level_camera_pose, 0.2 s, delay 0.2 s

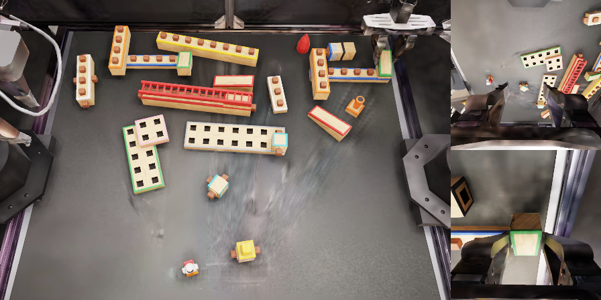R 386 697 551, 0 96 -27, 100 -1 -2, 31. L -283 448 249, 31 95 0, 0 0 100, 50. Camera 729, 0 91 41, 100 0 0
R596674388500596473600499498031 L429612312531595500500500600050

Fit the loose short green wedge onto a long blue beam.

R596674388500596473600499498000 L429612312531595499500500600050
